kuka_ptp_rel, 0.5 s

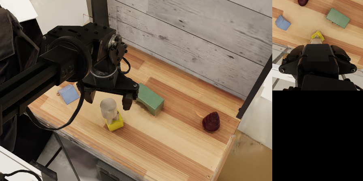R joints 7 -11 41 2 58 -13, 224 31 110, 3 1 -100, 32 -95 1, 52. Camera 8 -148 603, 44 26 -86, 51 -86 0

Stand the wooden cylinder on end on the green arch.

PTP_REL {A1 0.53, A2 2.26, A3 2.85, A4 0.12, A5 -5.13, A6 0.72}
GRIP(43.8)
